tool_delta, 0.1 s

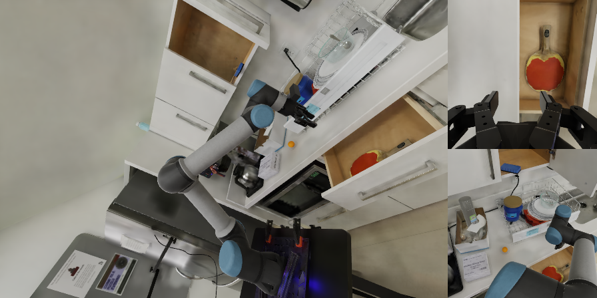R 35 407 766, 0 100 0, -44 0 -90, 56. Camera 551, -31 16 94, 45 89 0

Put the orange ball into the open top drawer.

R394405487500500500499
